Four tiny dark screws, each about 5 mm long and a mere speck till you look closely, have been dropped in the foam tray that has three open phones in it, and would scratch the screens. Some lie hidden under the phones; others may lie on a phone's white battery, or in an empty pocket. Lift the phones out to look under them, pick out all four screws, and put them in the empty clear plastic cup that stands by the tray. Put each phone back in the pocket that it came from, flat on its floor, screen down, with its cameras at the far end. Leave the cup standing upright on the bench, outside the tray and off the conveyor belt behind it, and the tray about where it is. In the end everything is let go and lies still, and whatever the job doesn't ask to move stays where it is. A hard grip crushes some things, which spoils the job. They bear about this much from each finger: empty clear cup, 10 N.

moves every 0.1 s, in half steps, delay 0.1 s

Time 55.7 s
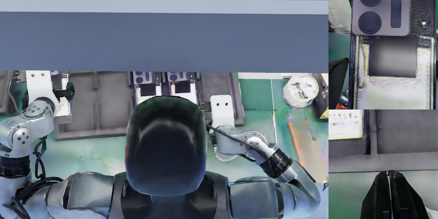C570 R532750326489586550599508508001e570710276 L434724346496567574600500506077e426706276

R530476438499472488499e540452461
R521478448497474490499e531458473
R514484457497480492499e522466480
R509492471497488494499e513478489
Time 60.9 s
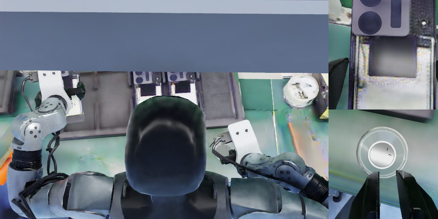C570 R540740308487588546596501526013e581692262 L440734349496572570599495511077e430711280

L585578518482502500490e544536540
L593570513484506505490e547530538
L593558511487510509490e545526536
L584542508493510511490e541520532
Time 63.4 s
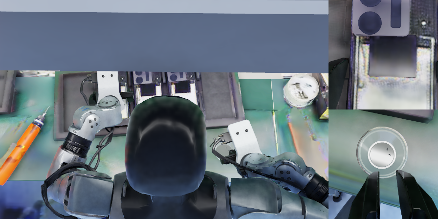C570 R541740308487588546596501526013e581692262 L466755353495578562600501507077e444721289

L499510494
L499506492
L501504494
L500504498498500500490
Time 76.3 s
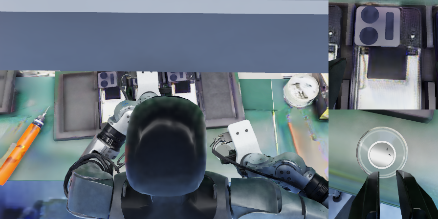C570 R541740308487588546596500526013e581692262 L489752355496577564600500506081e459723296

L496510500502498500500
L496512498
L496512498
L496512500
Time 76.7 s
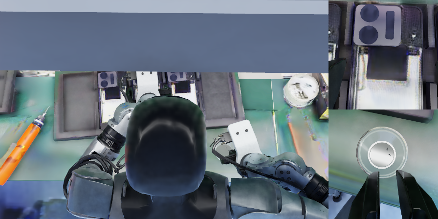C570 R541740308487588546596500526013e581692262 L489753355496576565600500506081e458724295

L496512500502500500500
L496512498
L496510498
L496510498
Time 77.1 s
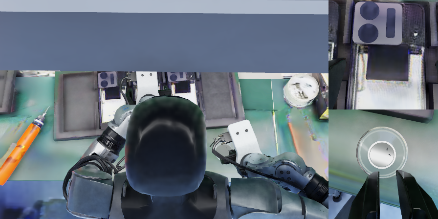C570 R541740308487588546596500526013e581692262 L489754355496575566600500506081e458724295

L496512498
L496510498
L496506500
L496506498
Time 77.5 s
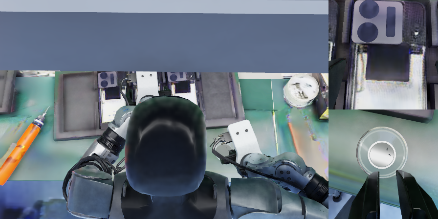C570 R541740308487588546596500526013e581692262 L489755355496575566600500506081e458724294

L496504498
L496502500
L498502500
hold
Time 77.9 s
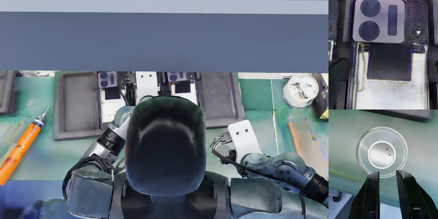C570 R541740308487588546596500526013e581692262 L489756355496575566600500506081e458724294

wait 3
L500504500
L498508500
L498512500
L500512500
L500508500
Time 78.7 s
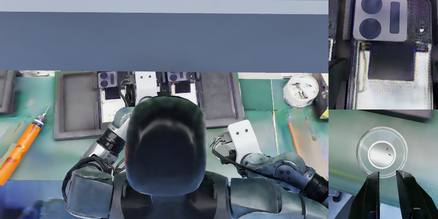C570 R541740308487588546596500526013e581692262 L488757355496575566600500506081e458724294

hold
L502500500500500500485
L502500500500500502485
L502500500500500500490
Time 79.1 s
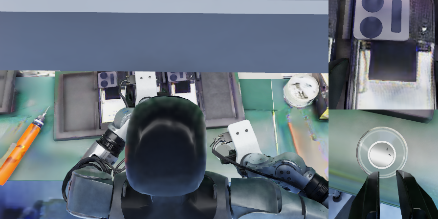C570 R541740308487588546596500526013e581692262 L488758355496575566600500507077e458724294

L502500500500500500490
L502500500500500500490
L500472500
L500444500
L472426493504504498490
L441428489506506497490
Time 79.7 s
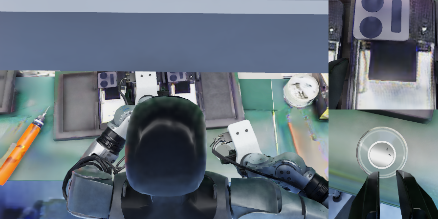C570 R541740308487588546596500526013e581692262 L487753355494575566600502506077e457724294

L415432482508506499490
L419430483509508495490
L419428483509510495490
L417428484509510495490
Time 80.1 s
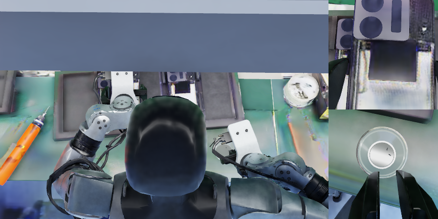C570 R541740308487588546596500526013e581692262 L472743352495573568600503504077e445720291

L419428483511510495490
L421428483511508493490
L417426484511508495490
L415424486513506495490
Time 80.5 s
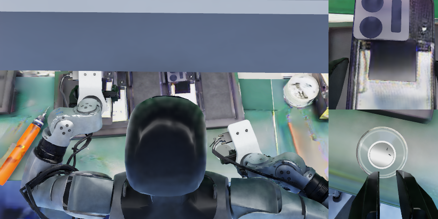C570 R541740308487588546596500526013e581692262 L457732348499570571600503499077e432713285

L446446493509504495490
L476464502508502497490
L496482504504502496490
L496490502
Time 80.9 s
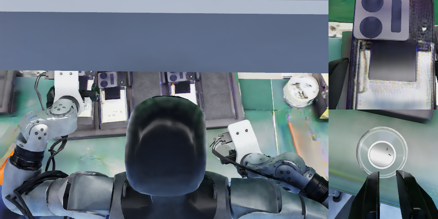C570 R541740308487588546596500526013e581692262 L449725347503568574600501496077e427707280

L494492501
L494494501
L496494502
hold
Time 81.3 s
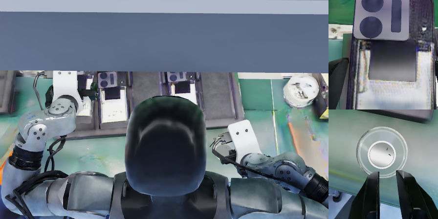C570 R541740308487588546596500526013e581692262 L448725347502567574600501496077e427707280

hold
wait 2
R501502506500502502500e500504502
R504504520502508504500e498512504
R508508541505516507500e493526509
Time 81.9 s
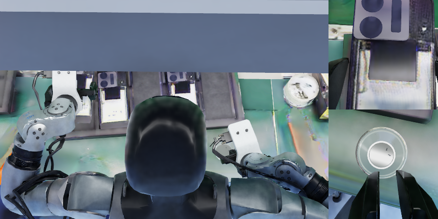C570 R541740309487588547597500525013e581692262 L448724347502567574600500496077e427707280

R509514559507524511500e486542517
R509522571509530513500e482552524
R506528585507534515500e475560536
R498532590505534516500e468562547
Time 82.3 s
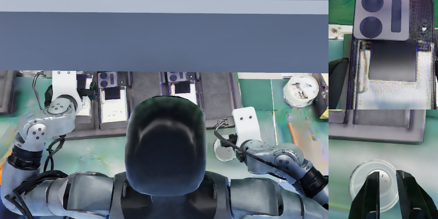C570 R541742320487584553599507512013e578699266 L448724347502567574600500496077e427707280

R484536591500530520500e458562558
R468540587496524520500e450556566
R452540586494518518500e443548575
R433538578493512513500e436538580
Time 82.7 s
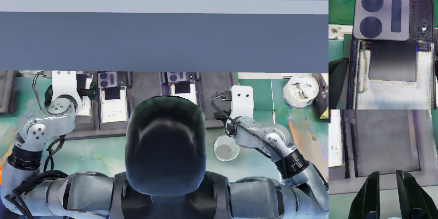C570 R536747336486582556598520496013e570710277 L448724347502567574600500496077e427707280

R419532569491506509500e432526580
R412526558489498505500e431514578
R411518548492494501500e431504570
R416512536494492497500e438496561
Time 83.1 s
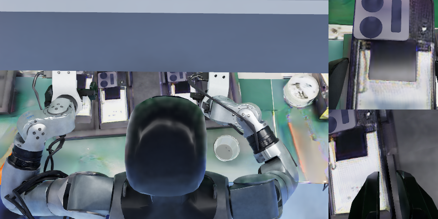C570 R522752348482583553596526492013e559715290 L448724347502567574600500496077e427707280

R425506527496490496500e445492549
R442500519498492496500e456492538
R463498513498494496500e472494524
R481494508e485494513
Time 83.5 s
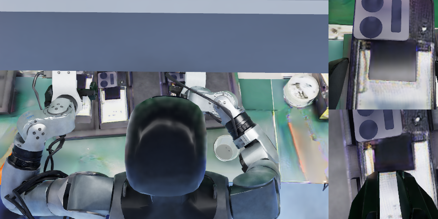C570 R510754352481585549597525495013e550714298 L448724347502567574600500496077e427707280

R487492507
R489490507
R489488507
R489488507504496500500
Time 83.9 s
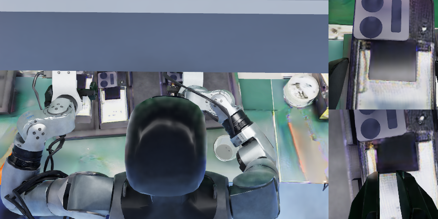C570 R510754353482586548597523495013e549714299 L448724347502567574600500496077e427707280

R487486507506496503500
R489490505
R492492503
R498496502
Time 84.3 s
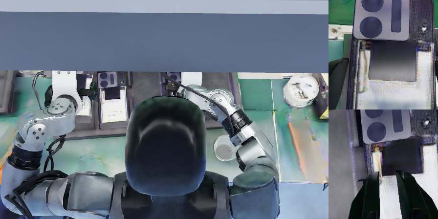C570 R509753353481585549597524497013e548714300 L448724347502567574600500496077e427707280

R498496502
R492500503500498500500e493498505
R475504506498496498500e481494514
R455512510499492492500e462488525
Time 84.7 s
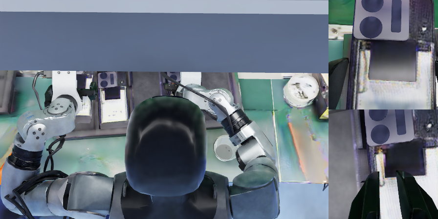C570 R507752354480585549597524498013e547713301 L448724347502567574600500496077e427707280

R435516510499488488500e445482533
R429518511502486482500e435474534
R435518512504484476500e429468532
R441514513509484473500e429466526
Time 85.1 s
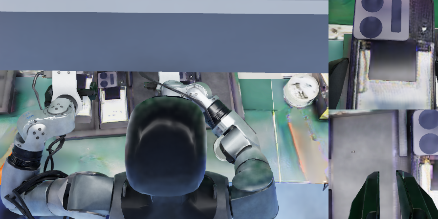C570 R494753356481585549598518507013e538710306 L448724347502567574600500496077e427707280

R455510514513484471500e434466518
R471506513515488473500e449472511
R487506509510492481500e465482505
R497504506505498488500e484492503
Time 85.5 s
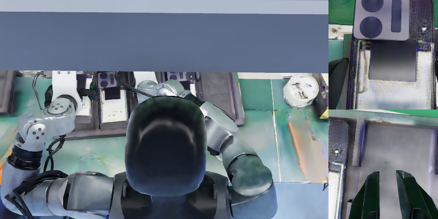C570 R485753358488583554598503518013e527704309 L448724347502567574600500496077e427707280

R506504503
R506502503
hold
hold
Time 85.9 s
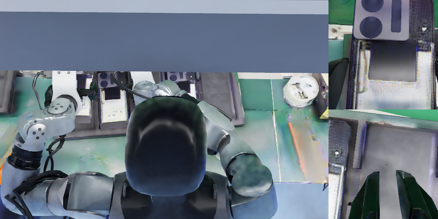C570 R485753359490583555598500519013e525703310 L448724347502567574600500496077e427707280

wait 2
R502506504
R499508508
R499510510
R499508506
R500508504
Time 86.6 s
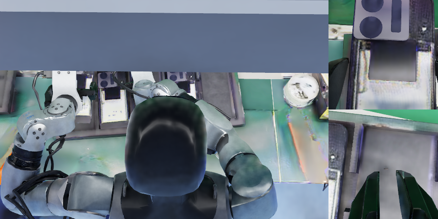C570 R485754360491583555598499518013e524702310 L448724347502567574600500496077e427707280

R498508504
R497508506
R499508506
R499508506
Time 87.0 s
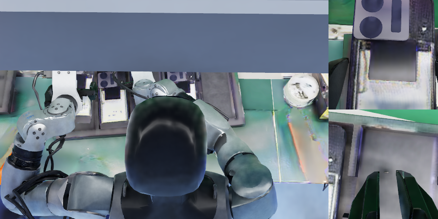C570 R485756361491583555598499518013e523701310 L448724347502567574600500496077e427707280

R500508502
R500508500
R500508500
R500510500
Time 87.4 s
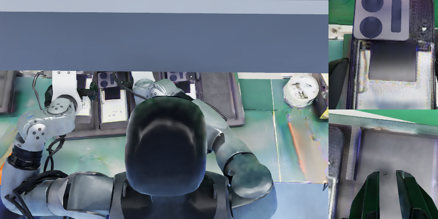C570 R485757362491583555598499518013e521701310 L448724347502567574600500496077e427707280

R500508498
R500506500
R498506500
R500510498
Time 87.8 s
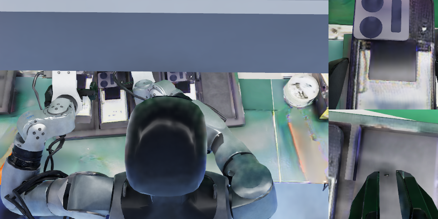C570 R485758362491583555598499518013e521701309 L448724347502567574600500496077e427707280

R500508500
R500504500
hold
hold
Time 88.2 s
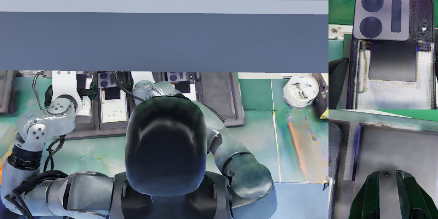C570 R485759362491583555598499518013e520701309 L448724347502567574600500496077e427707280

hold
hold
R500502498500498500486
R500502498500500500486
hold
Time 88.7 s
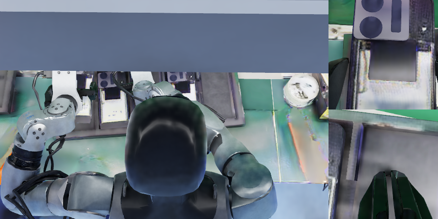C570 R484759362489583555598500519003e520701309 L448724347502567574600500496077e427707280

hold
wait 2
R507462472
R509422447
R496424455499496506497
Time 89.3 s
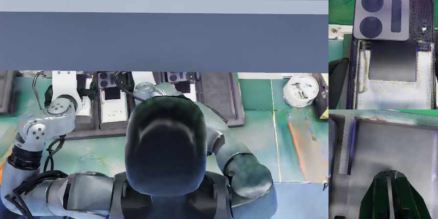C570 R488757359494583555599496516003e523703309 L448724347502567574600500496077e427707280

R478446478503492508497
R490478497
R494490501
R496494502
